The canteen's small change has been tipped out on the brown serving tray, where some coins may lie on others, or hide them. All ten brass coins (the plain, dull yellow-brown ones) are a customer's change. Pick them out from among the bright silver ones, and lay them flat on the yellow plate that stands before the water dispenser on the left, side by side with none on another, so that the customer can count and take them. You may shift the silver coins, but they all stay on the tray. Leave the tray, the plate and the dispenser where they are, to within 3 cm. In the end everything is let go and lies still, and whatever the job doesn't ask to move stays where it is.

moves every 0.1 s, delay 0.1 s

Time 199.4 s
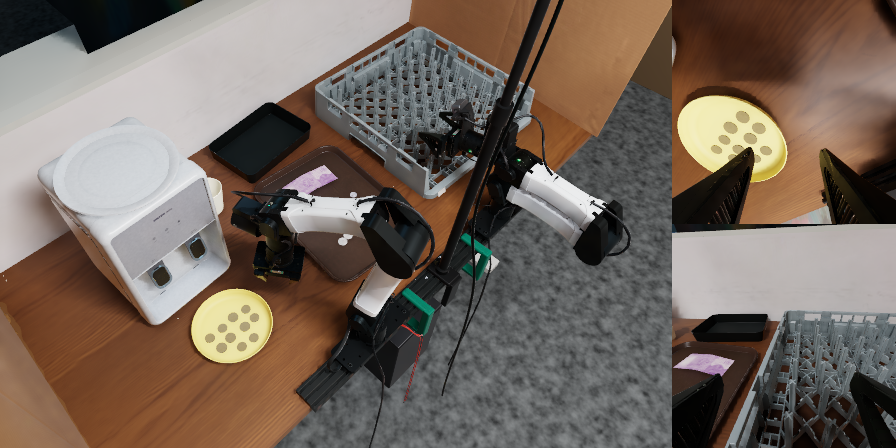C553 R562735507423508563563502577094 L469756402490600500599509489050

hold
hold
hold
hold
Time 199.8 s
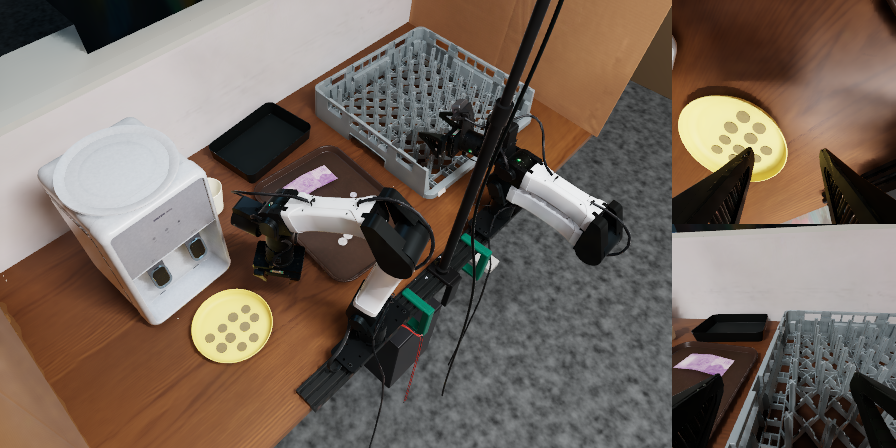C553 R562735507423508563563502577094 L469756402490600500599510489050

hold
hold
hold
hold
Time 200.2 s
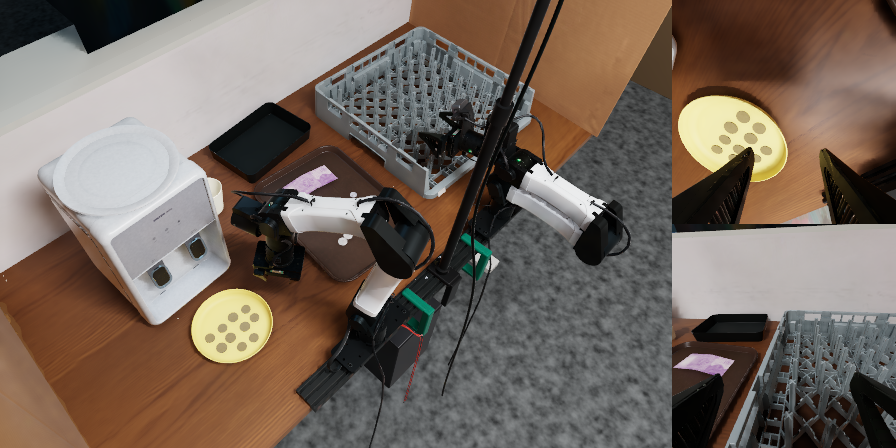C553 R562735507423508563563502577094 L469756402490600500599510489050

hold
hold
hold
hold
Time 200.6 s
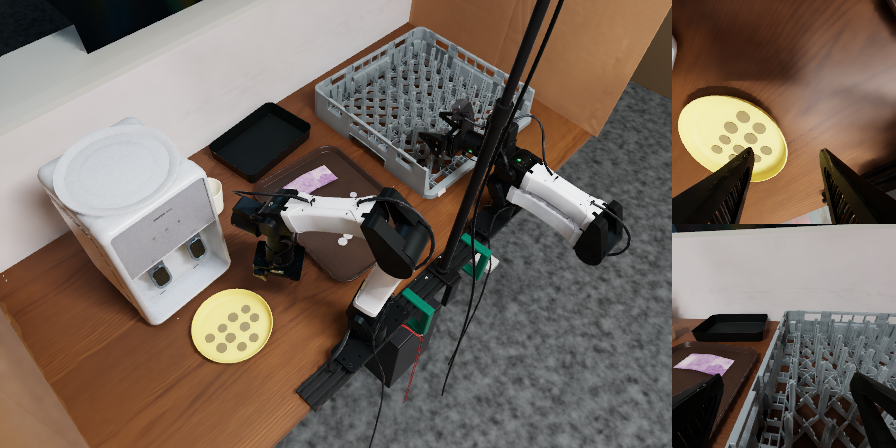C553 R562735507423508563563502577094 L469756402490600500599510489050

done
